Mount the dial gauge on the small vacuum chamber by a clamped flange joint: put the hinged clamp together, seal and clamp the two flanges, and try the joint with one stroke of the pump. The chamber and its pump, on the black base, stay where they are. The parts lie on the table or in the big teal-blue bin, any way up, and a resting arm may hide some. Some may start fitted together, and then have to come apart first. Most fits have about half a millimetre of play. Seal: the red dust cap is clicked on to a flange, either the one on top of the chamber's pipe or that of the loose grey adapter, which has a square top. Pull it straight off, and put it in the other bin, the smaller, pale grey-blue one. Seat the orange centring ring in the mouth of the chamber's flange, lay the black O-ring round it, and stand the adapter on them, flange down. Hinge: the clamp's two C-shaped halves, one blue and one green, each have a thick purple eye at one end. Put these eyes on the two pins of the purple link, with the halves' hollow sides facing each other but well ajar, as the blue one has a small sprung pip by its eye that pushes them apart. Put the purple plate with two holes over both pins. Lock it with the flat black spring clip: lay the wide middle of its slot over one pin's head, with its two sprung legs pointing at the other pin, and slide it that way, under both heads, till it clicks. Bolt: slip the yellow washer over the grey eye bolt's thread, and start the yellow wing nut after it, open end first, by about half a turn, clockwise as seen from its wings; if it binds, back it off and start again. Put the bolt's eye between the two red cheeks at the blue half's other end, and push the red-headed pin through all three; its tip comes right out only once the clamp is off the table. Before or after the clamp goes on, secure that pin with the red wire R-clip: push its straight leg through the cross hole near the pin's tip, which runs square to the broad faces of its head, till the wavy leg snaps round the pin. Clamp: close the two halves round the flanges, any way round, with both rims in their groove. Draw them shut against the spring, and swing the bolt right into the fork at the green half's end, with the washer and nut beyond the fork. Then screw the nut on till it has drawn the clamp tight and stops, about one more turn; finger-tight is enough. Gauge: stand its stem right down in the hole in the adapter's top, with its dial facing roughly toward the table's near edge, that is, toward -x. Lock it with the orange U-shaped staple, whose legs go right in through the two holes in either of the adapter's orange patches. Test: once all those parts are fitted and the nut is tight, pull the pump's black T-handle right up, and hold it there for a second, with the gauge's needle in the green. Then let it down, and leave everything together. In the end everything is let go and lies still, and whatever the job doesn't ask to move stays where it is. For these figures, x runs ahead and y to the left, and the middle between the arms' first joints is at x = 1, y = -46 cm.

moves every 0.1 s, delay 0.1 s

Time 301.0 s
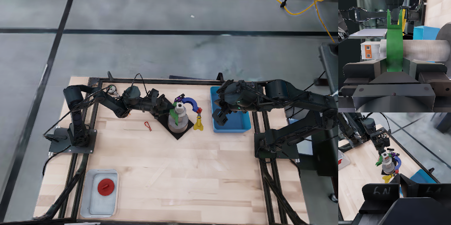C565 R544678346451578540561498579000 L506713356599500487500600501024

R496509507
R496511509500498500500
R496512508500498500500
R496512508
R496511508501498500500
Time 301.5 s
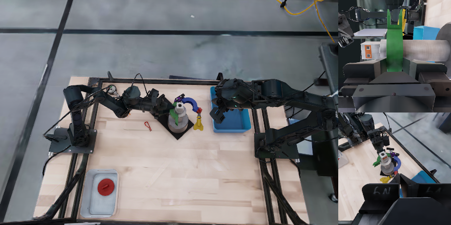C565 R543683350450578538559498581000 L506713356599500487500600501024

R497511508500498500500
R498508506
R497508506500498500500
R496510507
R496511509500498500500
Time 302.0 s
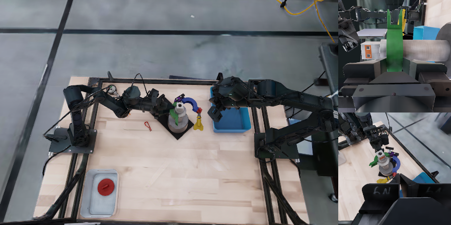C565 R542688354449578537556497583000 L506713356599500487500600501024

R496511508
R496512508500498500500
R496512508
R496513509500498500500
R497509506
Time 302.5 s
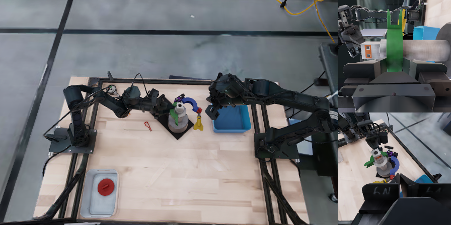C565 R540693358448578535554498584000 L506713356599500487500600501024

R497509505500498500500
R497510506
R496512509500498500500
R496512509
R496512509501498500500
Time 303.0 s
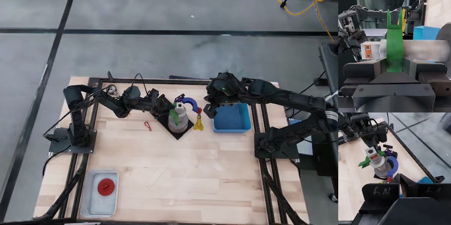C565 R539698361447578533552498586000 L506713356599500487500600501024

R496512508
R496511508500498500500
R497508506
R498508505
R497508505500499500500
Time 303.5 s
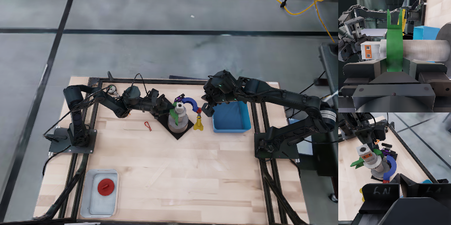C565 R537703365446578532549499587000 L506713356599500487500600501024

R498508506500498499500
R498507505
R498506504
R498507503
R498506503500499500500
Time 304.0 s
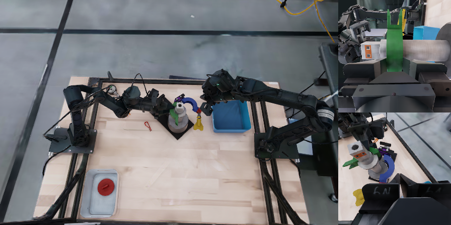C565 R536707368446578531548498588000 L506713356599500487500600501024

R498505504
R498504503
R498504503
R499505503500499500500
R499505503
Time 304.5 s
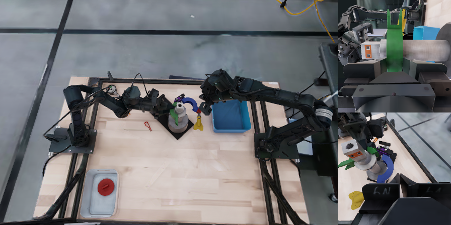C565 R535709369446578531547498588000 L506713356599500487500600501024

R499505502
R498504503
R498504502500499500500
R499504503
R499504503
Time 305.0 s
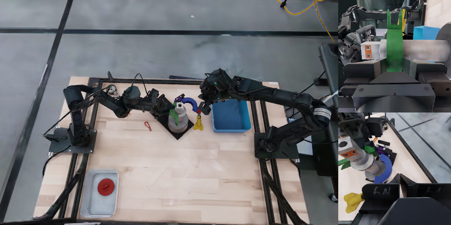C565 R535711370445578530546498589000 L506713356599500487500600501024

R499504502
R499502501
hold
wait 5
R499505499
R498510498
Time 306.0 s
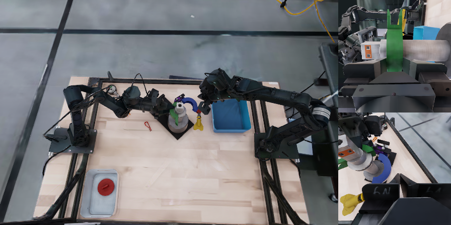C565 R534712371445578530546498589000 L506713356599500487500600501024

R497513497500499500500
R496513497
R494509496
R492506493
R494503490
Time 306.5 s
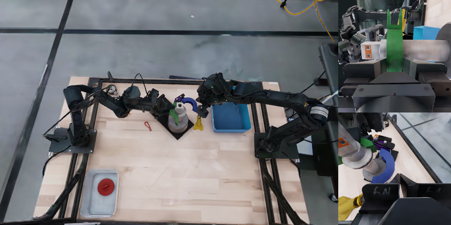C565 R532718369445578529544498590000 L506713356599500487500600501024

R497500489
R499500492
R500500493
R500500492
R500500491
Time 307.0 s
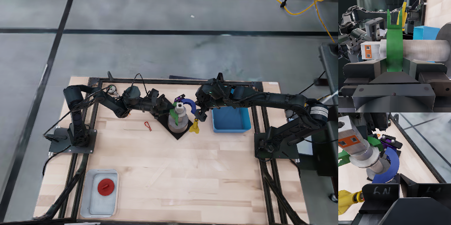C565 R531718364445578529544498590000 L506713356599500487500600501024

R502497494
R504493496
R506490500
R507489502
R507489503
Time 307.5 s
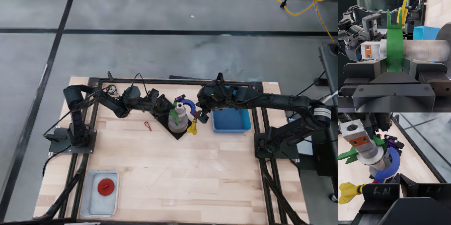C565 R533715363445578530545498589000 L506713356599500487500600501024

R507488503
R504493502
R502497501
hold
hold
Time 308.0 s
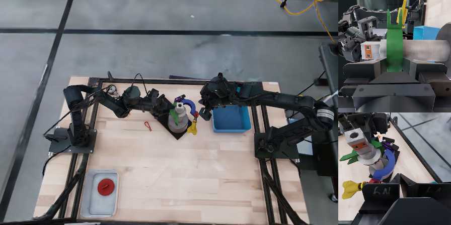C565 R535712364445578530545498589000 L506713356599500487500600501024

hold
R503497494500498500500
R514492479500494500500
R525487464500490500500
R533487458500487500500
R533490463500488500500
R524496475499492499500
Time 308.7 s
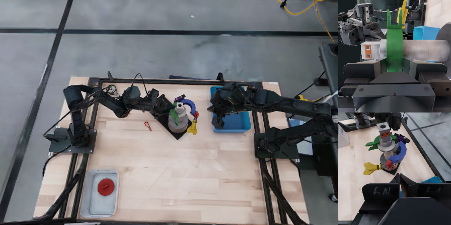C565 R547707349441578520530498595000 L506713356599500487500600501024

R511499489500497499500
R503500498
hold
hold
hold
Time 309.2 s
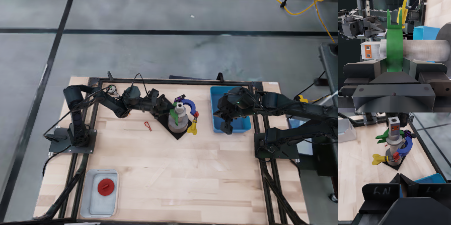C565 R549706346441578518527498596000 L506713356599500487500600501024

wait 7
R499500499500499500500
R498502499500497501500
R496503498501493502500
R494505498503490502500
R492506497504488502500
R490507496505485503500
R490508496506483504500
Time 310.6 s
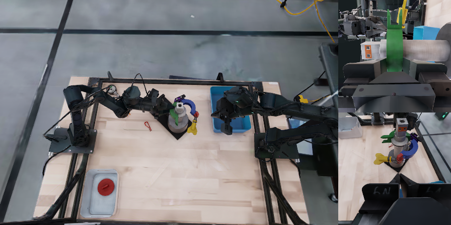C565 R546709345435575511510494599000 L506713356599500487500600501024

R490508496508481506500
R490509495509479507500
R490509495511478508500
R491508495512477510500
R493507495514477511500
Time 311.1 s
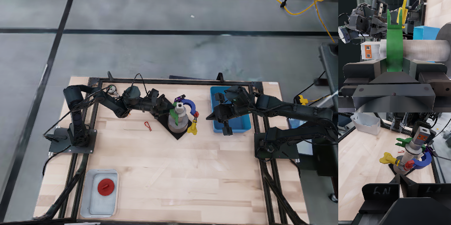C565 R541713343426567498479479596000 L506713356599500487500600501024

R495506494515476513500
R497505493516477514500
R498504493517477515500
R500504493519478516500
R503503493520479517500
